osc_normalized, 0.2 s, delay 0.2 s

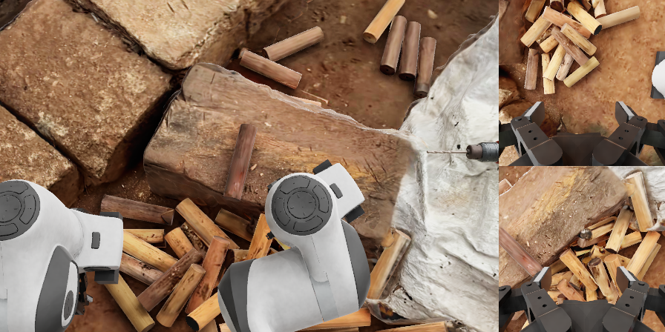R 415 -115 286, 19 -6 -98, -81 -57 -12, 77. L 327 206 331, 0 -3 -100, -100 -2 0, 85. Camera 144 -42 1326, 33 1 -94, 2 -100 0

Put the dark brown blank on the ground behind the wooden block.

[0.089, 0.087, -0.047, -0.020, -0.041, 0.133, -0.81, 0.000, 0.000, 0.000, 0.000, 0.000, 0.000, -1.00]
